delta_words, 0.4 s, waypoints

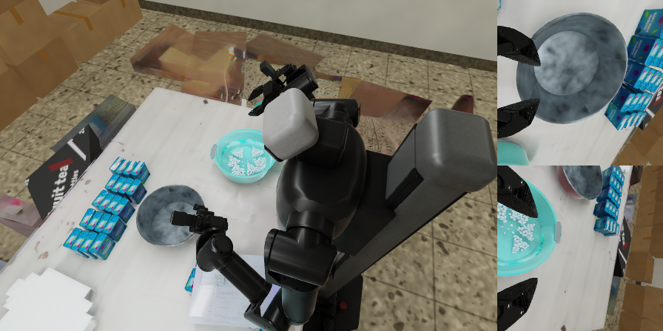R -5 852 934, -74 67 -1, -1 0 100, 92. L -227 1028 479, -46 75 48, 19 -44 88, 53. Camera 1182, 0 81 58, 100 0 0

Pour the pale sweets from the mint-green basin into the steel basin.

R right 0 L right 38 up 4 away 54 tipaway 1 cw 4 tipright 1 open 1
